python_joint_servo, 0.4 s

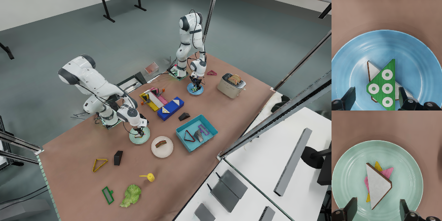R joints 23 -9 -5 -160 -2 149 -72, 348 -415 98, -4 -2 -100, 100 3 -4, 64. L joints 19 -4 -36 -167 -8 165 103, 324 440 46, 0 0 -100, -92 38 0, 65. Camera 871 -572 1204, -40 38 -83, 68 73 0
right.servo_j([0.396, -0.163, -0.095, -2.795, -0.043, 2.596, -1.251])
right.gripper.move(0.064)
left.servo_j([0.337, -0.062, -0.631, -2.921, -0.143, 2.883, 1.803])
left.gripper.move(0.065)

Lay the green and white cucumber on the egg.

right.servo_j([0.379, -0.217, -0.146, -2.857, -0.074, 2.640, -1.441])
right.gripper.move(0.065)
left.servo_j([0.338, -0.071, -0.631, -2.922, -0.146, 2.875, 1.803])
